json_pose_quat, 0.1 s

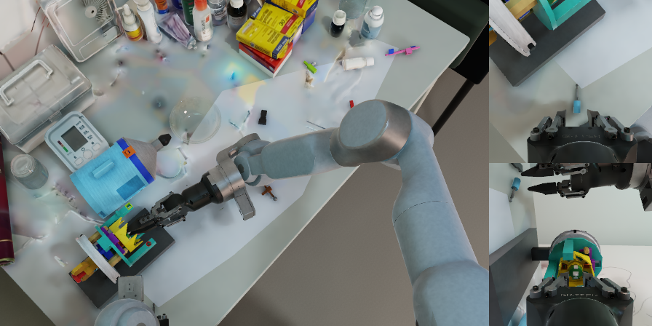R 493 34 120, 12 99 -1, 2 0 100, 22. L 332 106 34, 11 -7 -99, -52 -85 0, 35. Camera 126 24 1280, 28 -21 -94, -59 -81 0
{"right": {"position": [0.493, 0.034, 0.120], "rotation": [0.035, 0.051, 0.708, 0.704], "gripper": 0.022}, "left": {"position": [0.332, 0.106, 0.034], "rotation": [0.017, 0.960, -0.272, 0.065], "gripper": 0.035}}

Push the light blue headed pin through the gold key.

{"right": {"rotation": [0.035, 0.052, 0.707, 0.704], "gripper": 0.014}, "left": {"position": [0.332, 0.103, 0.027], "rotation": [0.018, 0.960, -0.273, 0.065], "gripper": 0.036}}
